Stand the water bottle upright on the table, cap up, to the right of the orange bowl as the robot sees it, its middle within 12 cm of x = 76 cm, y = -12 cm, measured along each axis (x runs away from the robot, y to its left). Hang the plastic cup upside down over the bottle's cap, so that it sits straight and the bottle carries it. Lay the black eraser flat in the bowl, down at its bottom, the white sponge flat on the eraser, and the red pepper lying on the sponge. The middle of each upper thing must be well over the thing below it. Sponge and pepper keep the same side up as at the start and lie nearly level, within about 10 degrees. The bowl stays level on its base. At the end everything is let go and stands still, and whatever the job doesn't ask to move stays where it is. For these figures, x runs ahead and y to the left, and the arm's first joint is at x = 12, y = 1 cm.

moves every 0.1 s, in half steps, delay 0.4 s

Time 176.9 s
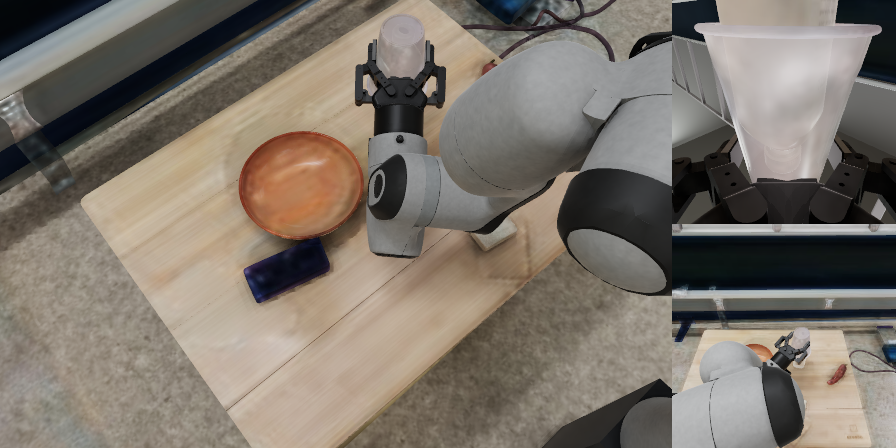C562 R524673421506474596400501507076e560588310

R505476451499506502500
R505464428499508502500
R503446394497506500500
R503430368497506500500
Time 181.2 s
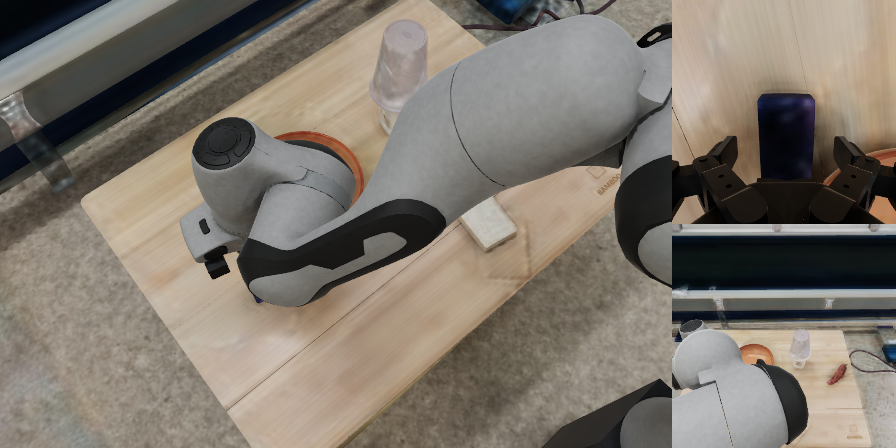C562 R471712342503600500458501591085e563584308

R498496496
R498496496
R498496496
R498496496
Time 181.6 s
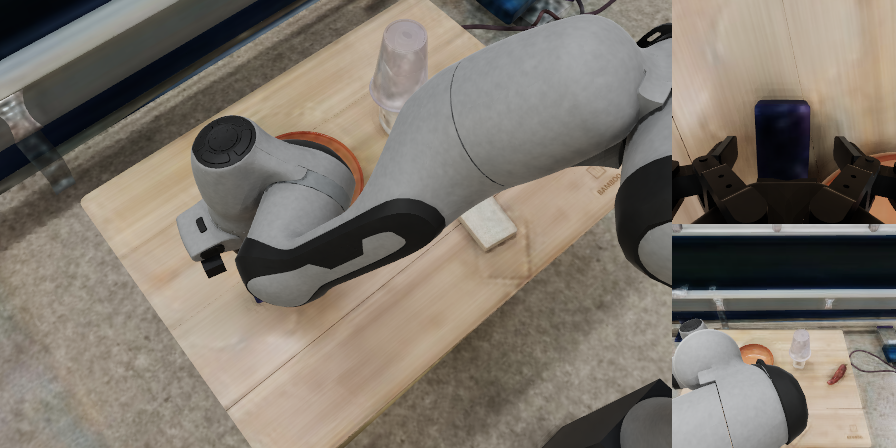C562 R469711342501600500458500591085e563584308

R498496496
R500496497
R501496498
hold
R503496500
R503496500
R504510501503500492500
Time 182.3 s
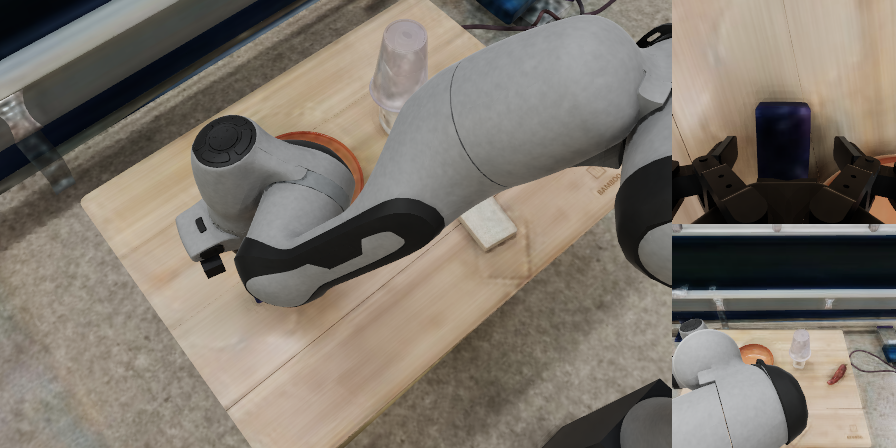C562 R469711341500600500457500590085e563584308

R506522499505500486500
R508542499509500482500
R506558502510502480500
R502560507509502485500
R501556511507502488500
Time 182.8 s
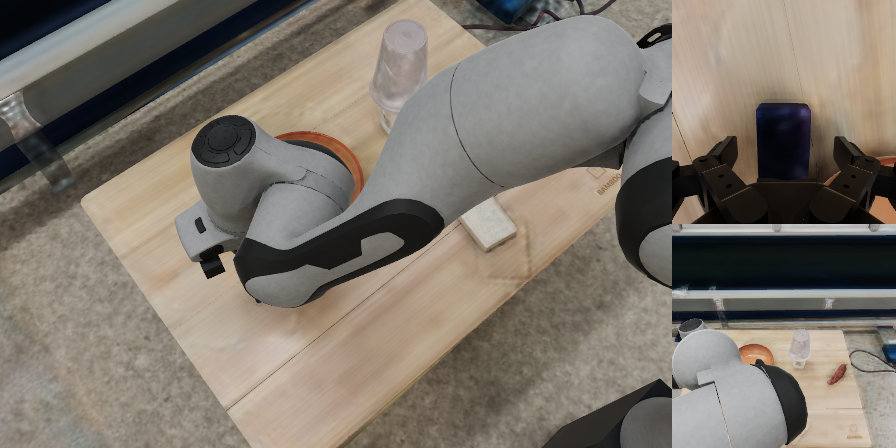C562 R469711341500600500457500590085e562585308

R499540517506504492460
R498524519508504493460
R498514519506504495460
R496508515506502495460
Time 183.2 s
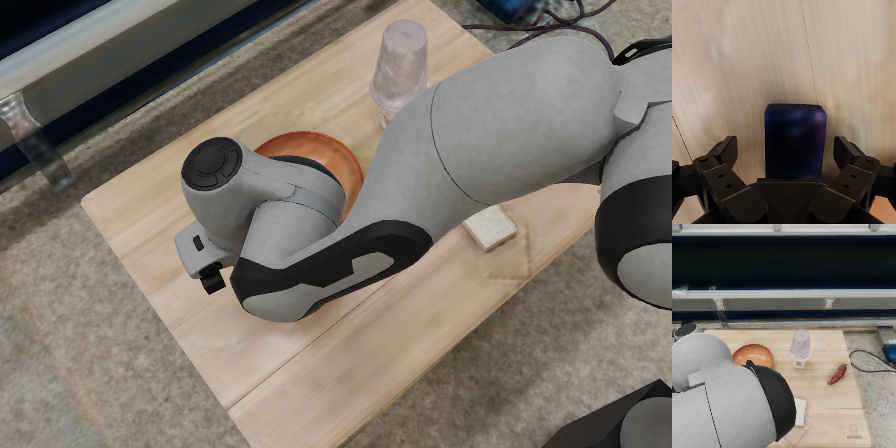C562 R470716339506600502456501590085e559587307

R497508513506502495460
R499510512506502495460
R501512511506502495460
R501512511506502495460
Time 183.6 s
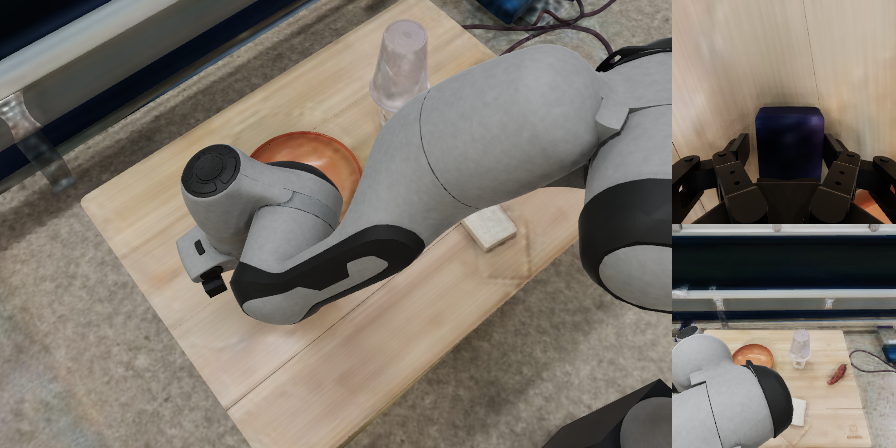C562 R470719339507600502456502590060e558589307

R501512511506504495460
R501512511506504495490
R501512511506502495490
R501512511506502495490
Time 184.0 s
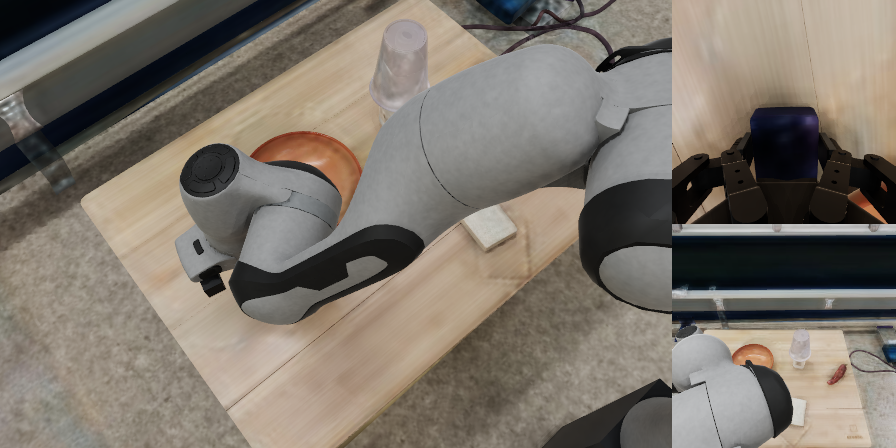C562 R470718339507600502456501590055e558589307

R500512513506502495490
R502512514506502495490
R502512514506502495490
R500512513506502495490
R501512511506502495490
R501512511505502494490
R501512511505504494490
R501512511505504494490
R500512513506504495490
R500512513506502495490
R500512513506502495490
R500512513506502495490
R500512513506502495490
R500512513506502495490
R500512510504502495490
R500512510
R500512510
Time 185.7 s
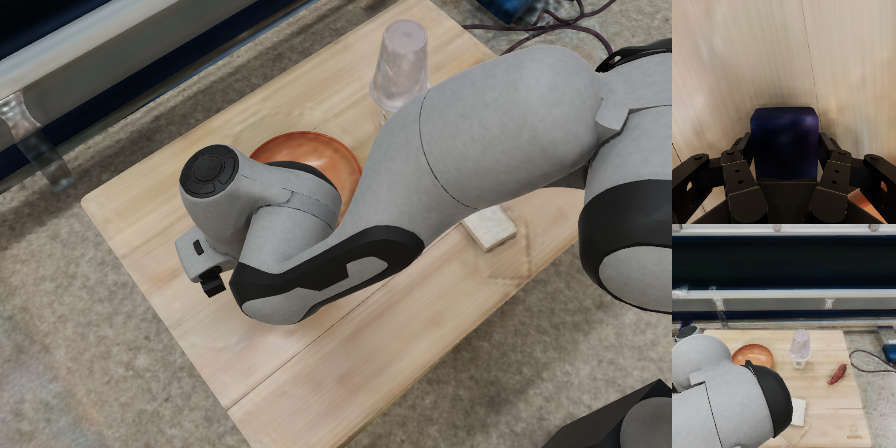C562 R470719339508600503456501590055e558589307

R500512510
R500512510
R501512508
R503508500501502498490
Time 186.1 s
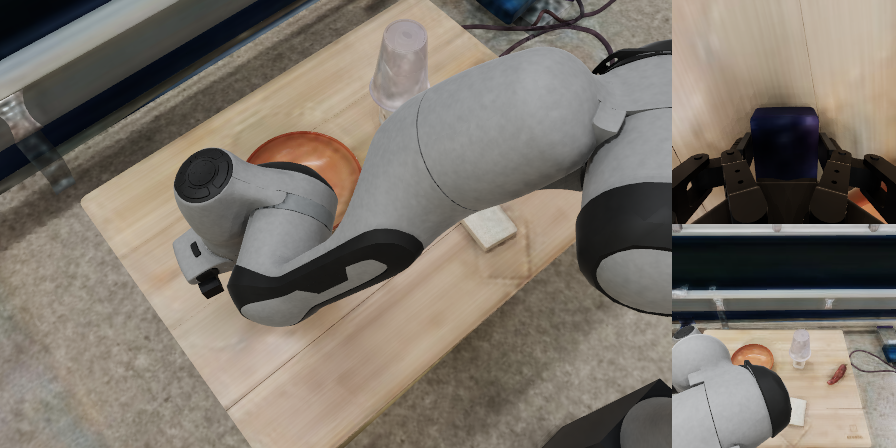C562 R470718340509599504456500590055e557589307

R503504490502502497490
R506494469
R507484448
R509448442
R514414443500502500490
R522388494500520500490
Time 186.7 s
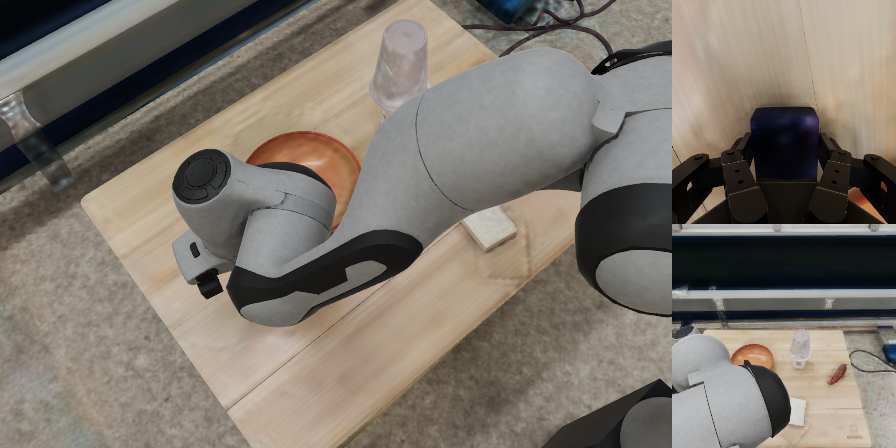C562 R470718339510599505457500590055e557589307

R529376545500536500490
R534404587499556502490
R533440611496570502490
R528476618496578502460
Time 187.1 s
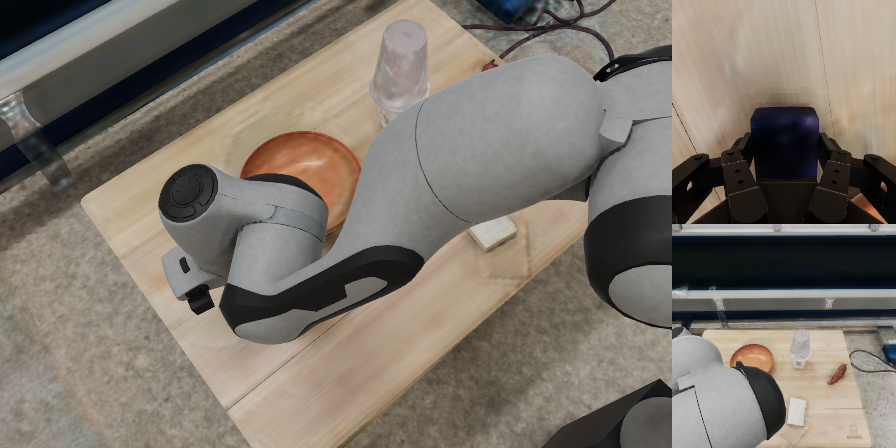C562 R468714333511599506458499591055e558587304

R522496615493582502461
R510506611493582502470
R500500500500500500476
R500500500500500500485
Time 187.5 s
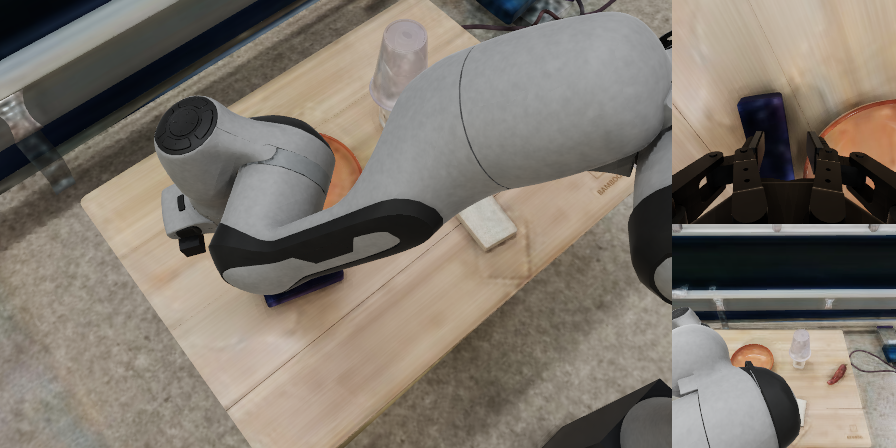C562 R472700347512599506484496599034e563582305

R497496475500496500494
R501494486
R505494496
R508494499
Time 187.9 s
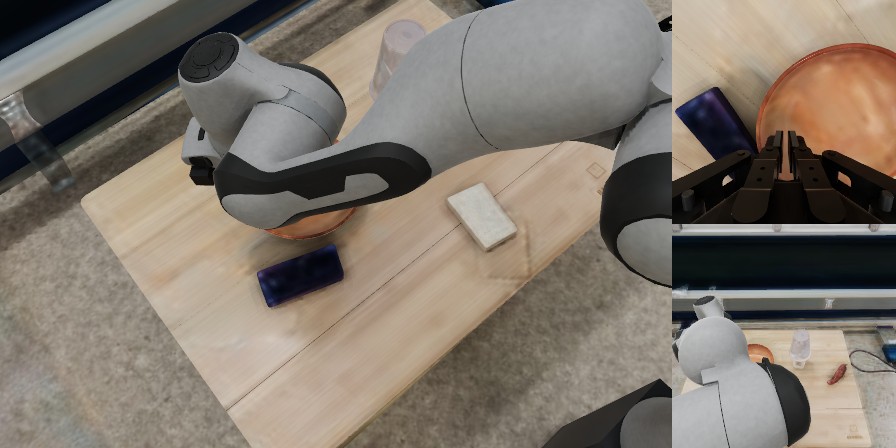C562 R476700362513599503511495599004e562585309

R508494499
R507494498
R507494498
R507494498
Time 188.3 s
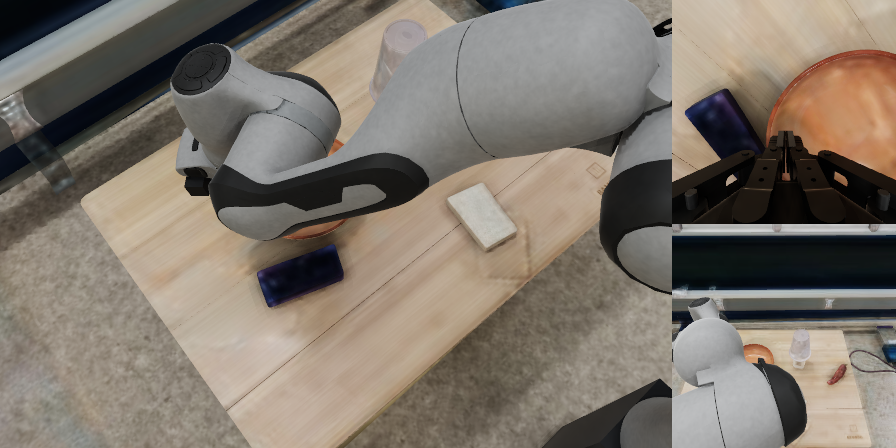C562 R474700360513599504510495599001e562585308

R507494498
R507494498
R507494498
R505494496
R506494495
R505494494
R503496492
R503498492
R503498492
R502498494
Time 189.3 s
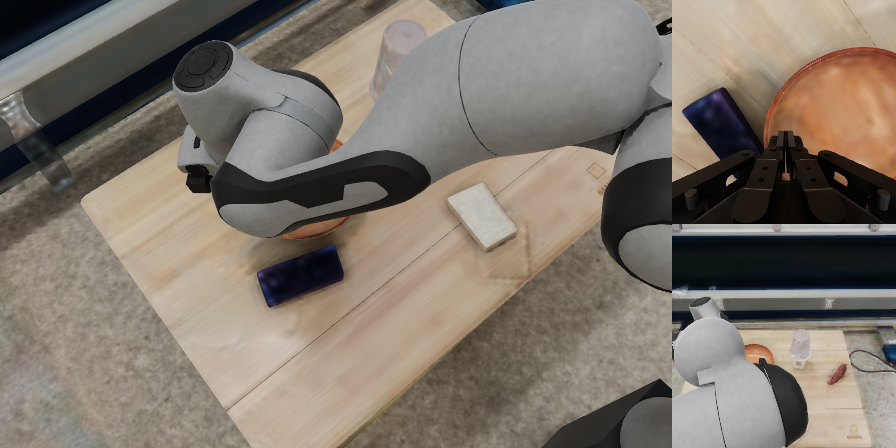C562 R475700361513599504510495599001e562585308

R500498493
R500498493
R500498493
R500498493
R500498493
R502498494
R501498496
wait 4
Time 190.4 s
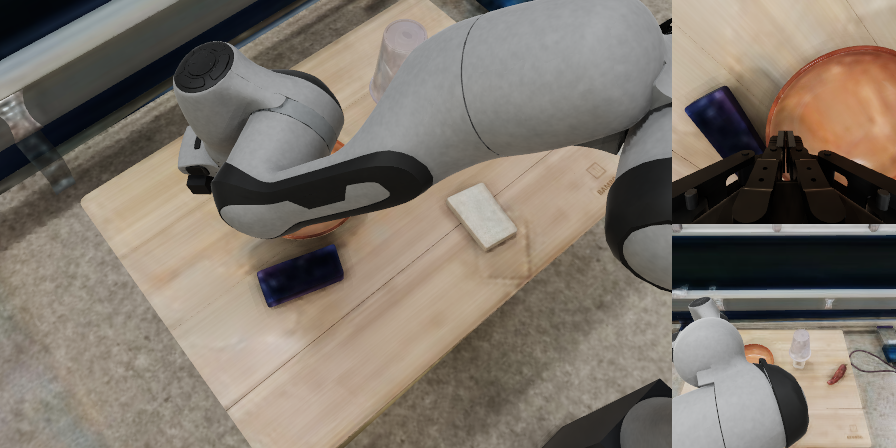C562 R475699360513599504510495599001e563584308

R497500488499498502540
R493500477500496500540
R489496449499482492540
R486494426499468484540
R486496406499450474540
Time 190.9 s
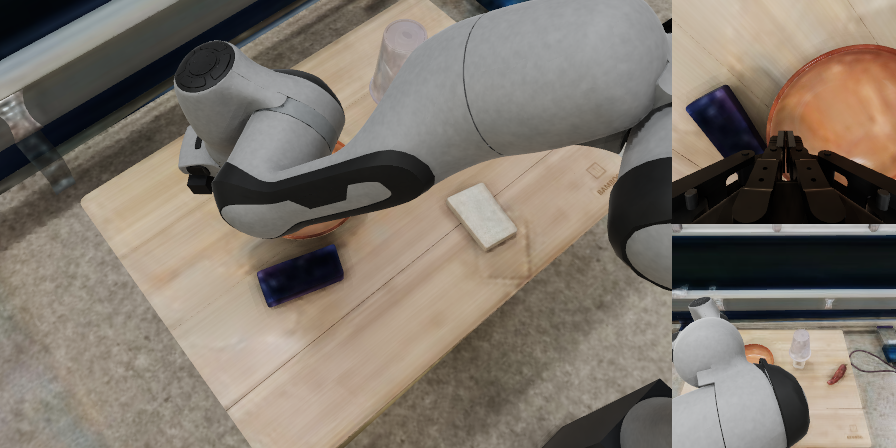C562 R475699360513599503510495599003e563584308

R488500395499436469540
R494520412499436469540
R500540434499442469540
R508558473500458477531
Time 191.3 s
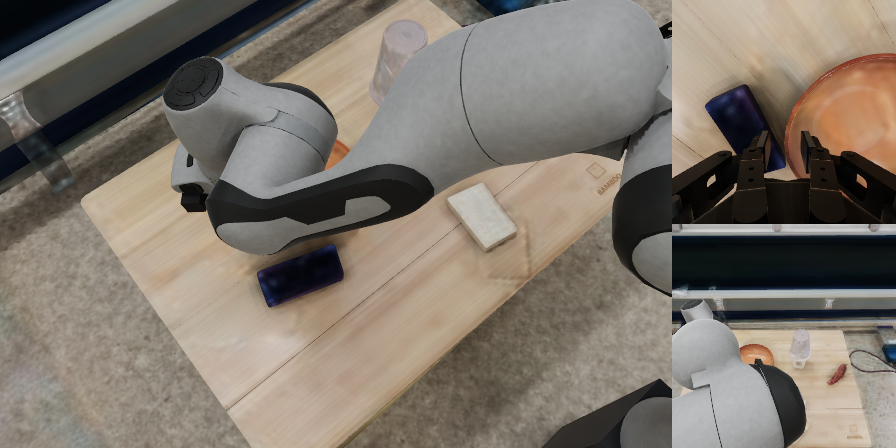C562 R474699352516599504502496600033e562584306

R513570503499474484524
R513562520499486489515
R507548523499490494507
R500530520500492497500
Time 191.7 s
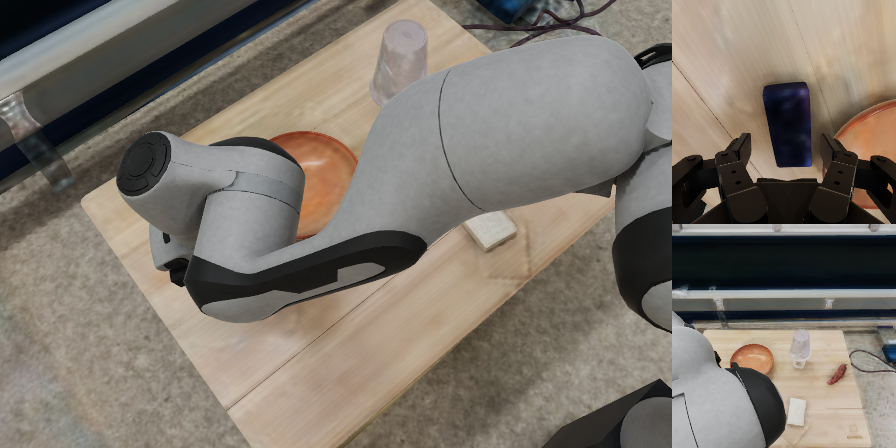C562 R473701336527596510473498596066e559584302

R495518516501492498500
R493510512501494498500
R493508512501494498500
R493510512501494498500
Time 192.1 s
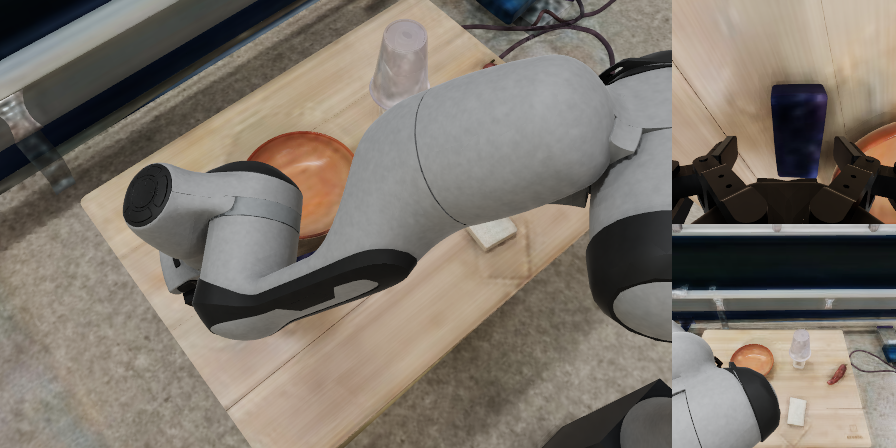C562 R476709336531594511467500594085e556588302

R493510512501494498500
R493508512501494498500
R493508512501494498500
R493510512501494498500
R493510512501494498500
R493510512501494498500
R493510512501494498500
R493510512501494498500
R491508511
R491508508
R491506505
R490502503
R492500501
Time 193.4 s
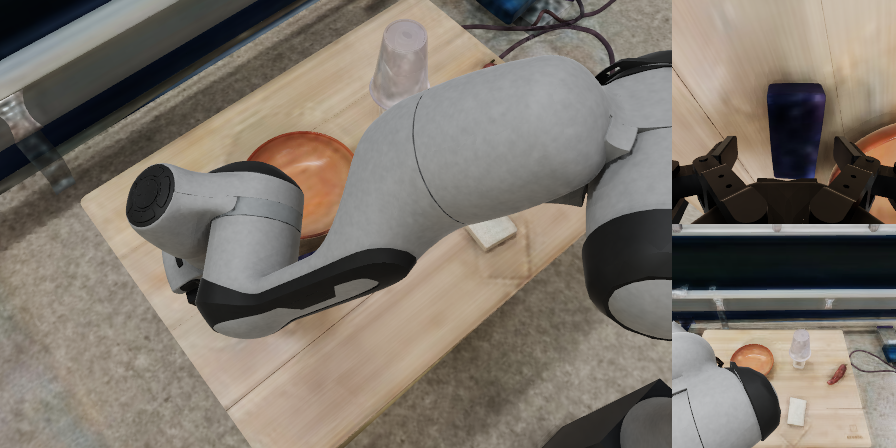C562 R477709337532594511466500594085e556588303

R492500501
R492500501
R492500501
R493500502
